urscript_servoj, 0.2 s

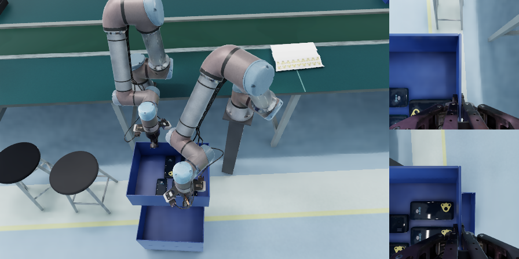R joints 243 -58 111 -142 -90 48, -557 -174 -43, 1 -1 -100, -96 -27 -1, 6. L joints -75 -75 141 -156 -90 -91, -325 83 -39, 0 0 -100, 96 28 0, 6. Camera -937 -357 1144, 54 19 -82, 30 -95 -2
servoj([4.2453, -1.0139, 1.9363, -2.4762, -1.5664, 0.8382]) # right
rq_move(239) # right
servoj([-1.3154, -1.3024, 2.4578, -2.7200, -1.5778, -1.5854]) # left
rq_move(239) # left

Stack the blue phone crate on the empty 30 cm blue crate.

servoj([4.2563, -0.9624, 1.9048, -2.5059, -1.5636, 0.8483]) # right
rq_move(255) # right
servoj([-1.3188, -1.2273, 2.4356, -2.7773, -1.5779, -1.5888]) # left
rq_move(255) # left
